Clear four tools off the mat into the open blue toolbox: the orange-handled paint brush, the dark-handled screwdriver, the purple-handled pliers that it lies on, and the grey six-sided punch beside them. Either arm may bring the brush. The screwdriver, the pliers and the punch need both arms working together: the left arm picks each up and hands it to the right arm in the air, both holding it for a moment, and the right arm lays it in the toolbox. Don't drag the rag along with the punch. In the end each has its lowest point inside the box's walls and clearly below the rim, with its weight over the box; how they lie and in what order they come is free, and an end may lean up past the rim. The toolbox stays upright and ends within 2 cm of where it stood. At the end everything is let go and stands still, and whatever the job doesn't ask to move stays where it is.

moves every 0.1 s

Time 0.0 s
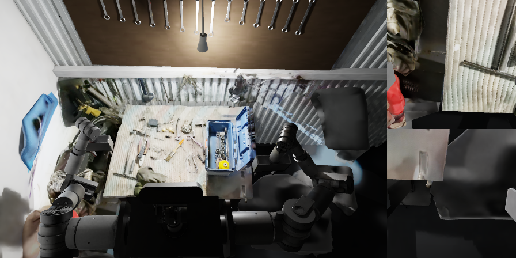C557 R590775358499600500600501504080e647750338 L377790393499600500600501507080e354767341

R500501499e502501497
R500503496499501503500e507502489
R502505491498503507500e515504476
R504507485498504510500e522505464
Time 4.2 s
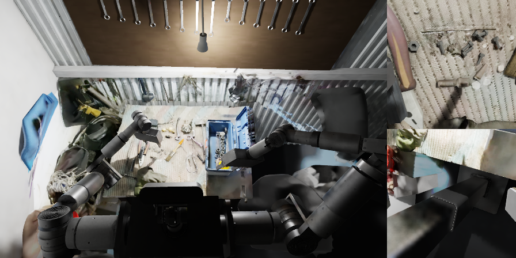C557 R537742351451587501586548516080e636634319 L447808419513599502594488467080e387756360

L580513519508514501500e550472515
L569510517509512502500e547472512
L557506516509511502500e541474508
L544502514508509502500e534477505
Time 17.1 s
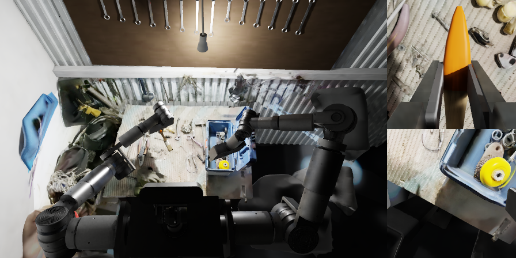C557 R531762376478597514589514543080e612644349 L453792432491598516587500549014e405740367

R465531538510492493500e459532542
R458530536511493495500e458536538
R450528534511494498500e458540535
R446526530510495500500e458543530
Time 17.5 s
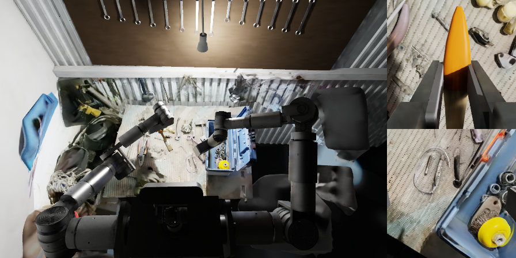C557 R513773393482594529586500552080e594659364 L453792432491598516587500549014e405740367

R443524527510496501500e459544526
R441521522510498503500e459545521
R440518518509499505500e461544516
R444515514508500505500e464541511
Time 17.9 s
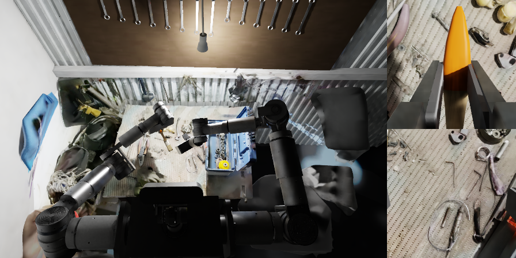C557 R489780404477587544585496553080e578677371 L453792432491598516587500549014e405740367

R448513510506501505500e466539508
R454510506505501506500e471535504
R461508504504502506500e476530502
R469506502503502504500e479524500
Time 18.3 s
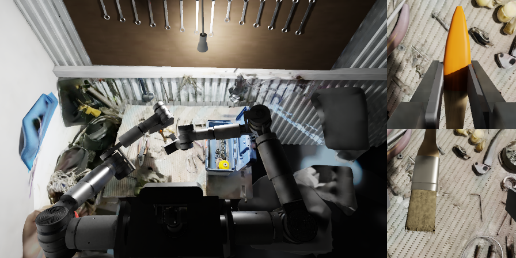C557 R471783408472581552586498550080e567690373 L453792432491598516587500549014e405740367

R478504500502502503500e485517500
R487503499e491510500
R495502499e497504500
R499500499
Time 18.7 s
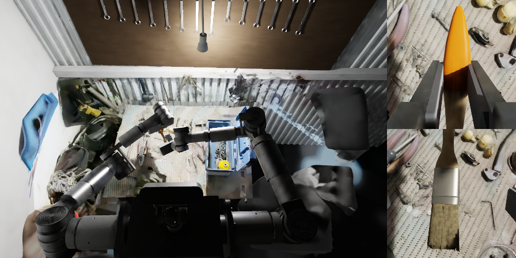C557 R467784408471580553587500549080e564694373 L453792432491598516587500549014e405740367

R499500499
hold
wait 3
L501496498
L503491496
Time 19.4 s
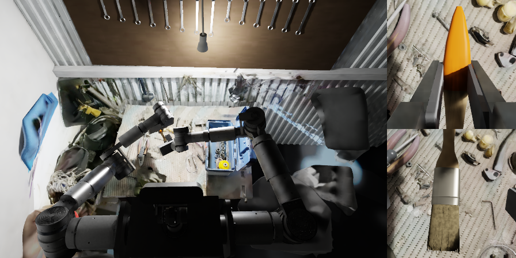C557 R467784408471580553587500549080e563694373 L453791432491598516587500549014e405740367

L505485493
L507481490
L507484492e499490504
L505488494e497490504
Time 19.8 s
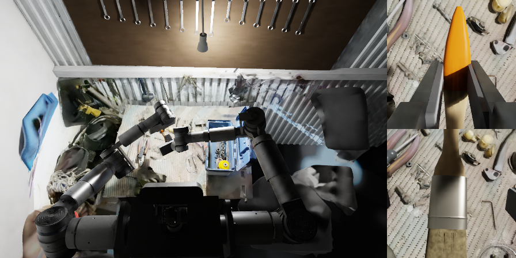C557 R467784408471580553587500549080e563694373 L456785428491598516587500549014e406738368

L501493498
hold
hold
hold
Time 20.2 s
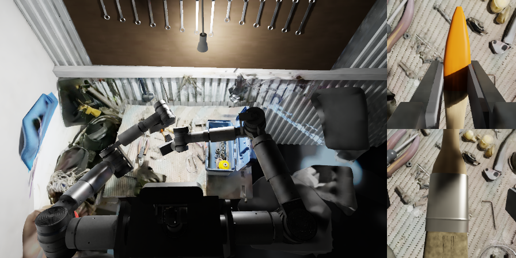C557 R467784408471580553587500549080e563694373 L456784428491598517587500548014e405737368

R500500500501500500460
R500500500501500500460
R500500500500500500460
R500500500500500500460
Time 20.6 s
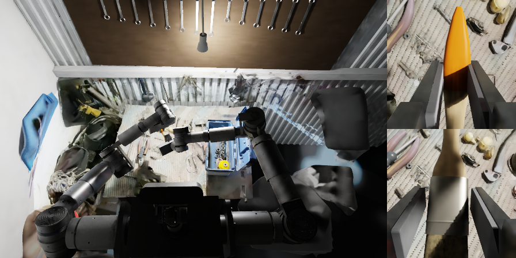C557 R466784408470579554587499549027e563694373 L456784428491598517587500549014e405737368

R501500500500500500470
R500500500500500500477
R500500501500500500477
R500500500500500500477
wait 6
L500500500500500500525
L500500500500500500525
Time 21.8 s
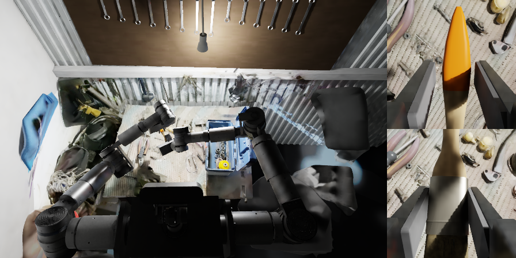C557 R466784408471579554587499549024e563694373 L456784428491598517587500549031e405737368

L500500500500500500513
hold
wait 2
L498495501
L497491502
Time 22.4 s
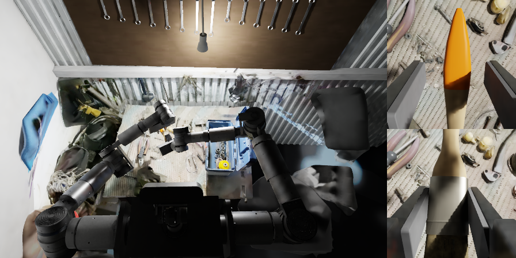C557 R466784408471579554587499549024e563694373 L456782428491598517587500549038e405736368

L495484503
L494479504
L495481504
L496486503
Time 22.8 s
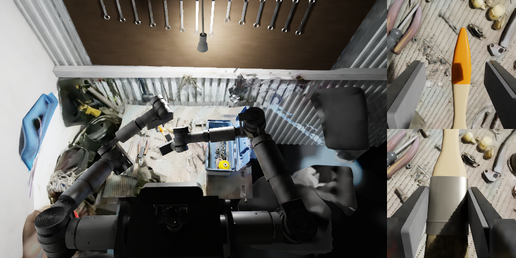C557 R466784408471579554587499549024e563694373 L454776429491598517587500549038e405732370

L498493502
L500498501
hold
hold
R517501505499503500490e511498502
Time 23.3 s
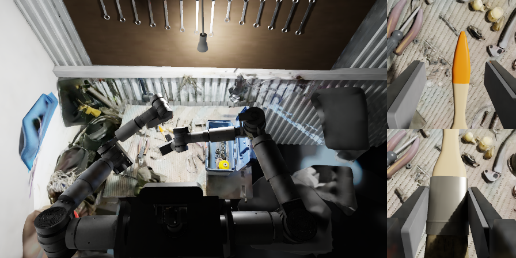C557 R467784408471579554588500548024e566693373 L453774429491598517587500549038e404731370

R559503516497512499490e537491505
R608504523496522498490e566484505
R638502519495528498490e586480499
R644500506494530498490e591480490
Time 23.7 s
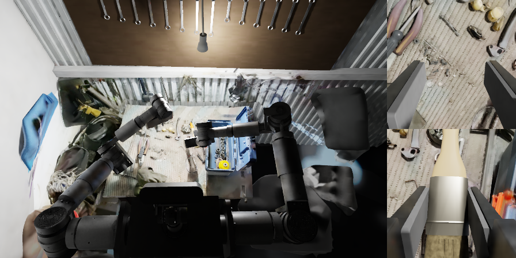C557 R512786415491584554599500517024e590688374 L453774429491598517587500549038e404731370

R621498496495526499490e577483484
R578498494497517500490e551490486
R533499497499507500490e522496493
R507499500
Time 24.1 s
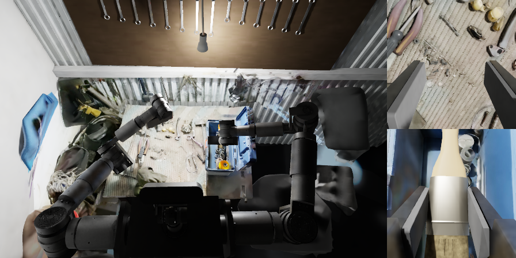C557 R540786413503586551600499496024e609684370 L453774429491598517587500549038e404731370

hold
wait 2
R501517501498500500490e498509503
R504549504496500500490e495527507
R506557502495501500490e494531507
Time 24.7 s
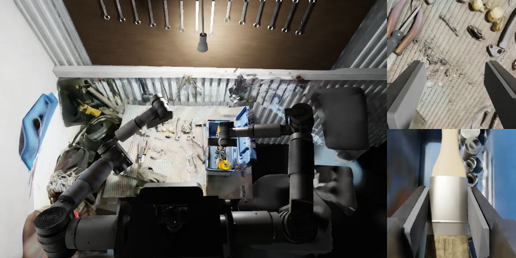C557 R540797415502588548600500496024e608689372 L453774429491598517587500549038e404731370

R504531498496501500490e497517504
R501508498
hold
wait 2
L498503499499501500500e499501500
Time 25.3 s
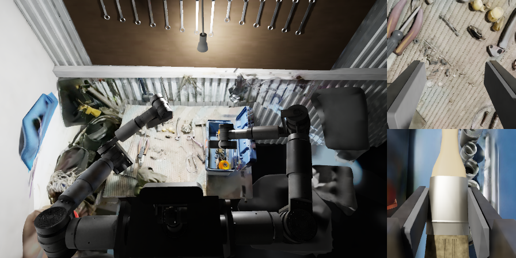C557 R541802414503589546600499495024e607693372 L453774429491598517588500548038e404732370

L492510498497505501500e494503500
L485519496494510502500e487507500
L478528494492514502500e481510499
L473534492490517501500e476514498
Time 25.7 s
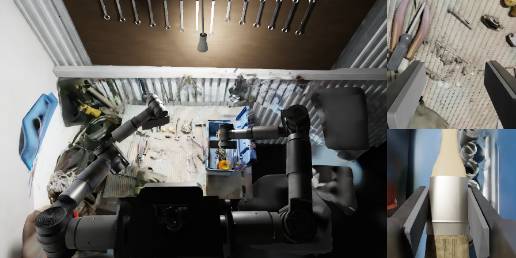C557 R541802414503589546600499495024e607693372 L447783427492599509595505531038e398734370

L468538489488518500500e473515497
L466539487488519499500e471515496
L465539486489519499500e471515495
L466536484489518498500e472513495
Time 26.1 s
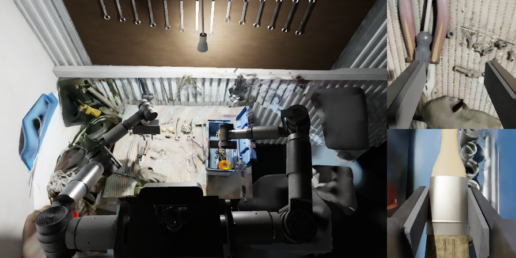C557 R541802414503589546600499495024e607693372 L434798421495600494600505499038e387740368

L469532484490516497500e474512494
L473526486492513497500e478510495
L480520489494509498500e484507496
L488512494497505499500e491504497
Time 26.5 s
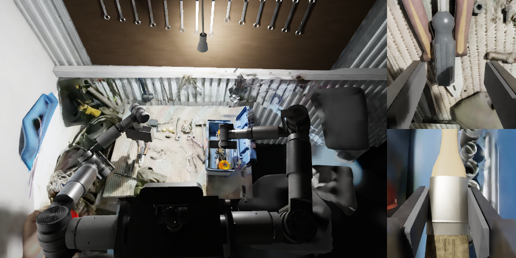C557 R541802414503589546600499495024e607693372 L425808415497599484598500480038e379744366

L494505497e496502499
L498502499
hold
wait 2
R500502500 L499504500
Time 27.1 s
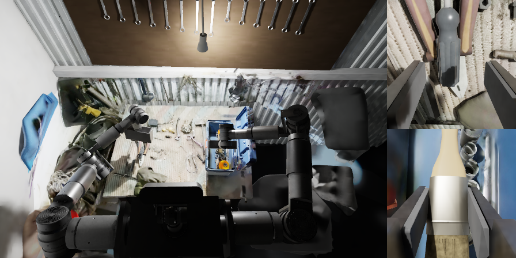C557 R541802414503589546600499495024e607693372 L424809415497599484598500480038e378744366

R500504501 L498507500500501500500
R500505500 L497508499
R501505500 L497508499
R500505500 L498509499e505508496
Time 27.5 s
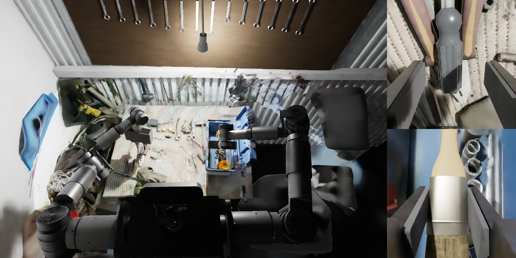C557 R541803414502589546600500496024e607694373 L423812415497599483598499479038e378745365

R500504500 L498509499499501501500e506509496
R500504499 L500509498
R500505500 L501507499
R500504500 L500507500
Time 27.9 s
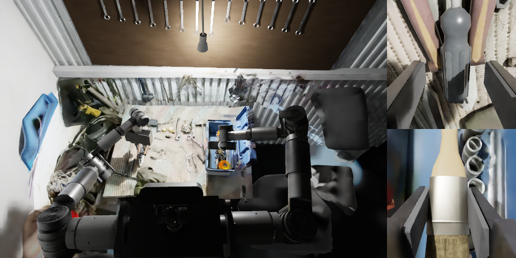C557 R541805414502589546600500495024e607695373 L422815414496598483598500478038e379748364

R500503500 L500506500
R500503500 L500505499
R500503500 L500505499
R500503500 L500505500
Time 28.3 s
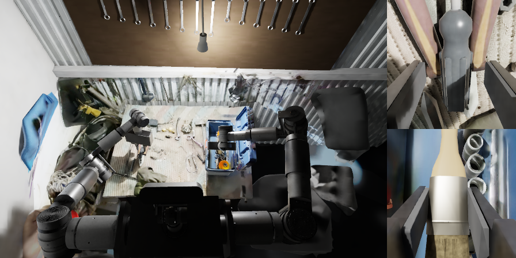C557 R541807414502589546600500495024e607696373 L422818415496598483598500478038e379749364

R500502500 L500504500
R500502500 L500504499
R500502499 L500504499e503506497
R501502500 L500503500e503506497
